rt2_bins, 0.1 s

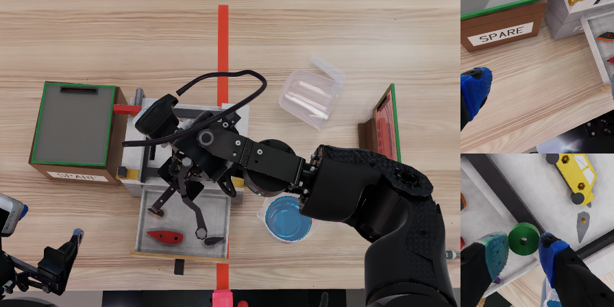R 250 43 147, 14 16 -98, 76 -65 0, 22. L 167 231 182, 64 -39 -67, -40 -90 14, 85. Camera 44 -13 896, 29 0 -96, -1 -100 0

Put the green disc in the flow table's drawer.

0 124 130 126 128 128 123 224 128 128 128 128 128 128 23
